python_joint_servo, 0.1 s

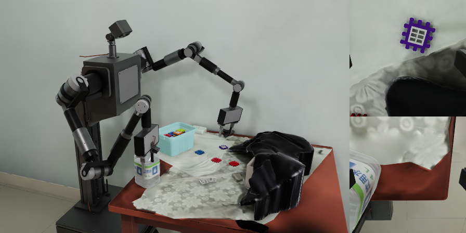R joints 136 -66 -89 -106 36 150 15, 393 -421 179, 1 1 -100, -1 -100 -1, 82. L joints -26 102 96 -56 -12 -72 27, 604 211 106, -20 1 -98, 49 87 -9, 82. Camera 955 -1611 881, -32 88 -34, 94 34 0
right.servo_j([2.380, -1.150, -1.561, -1.854, 0.624, 2.620, 0.257])
right.gripper.move(0.082)
left.servo_j([-0.455, 1.787, 1.674, -0.971, -0.210, -1.257, 0.478])
left.gripper.move(0.082)

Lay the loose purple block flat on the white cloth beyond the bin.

left.servo_j([-0.498, 1.782, 1.655, -1.142, -0.214, -1.040, 0.621])
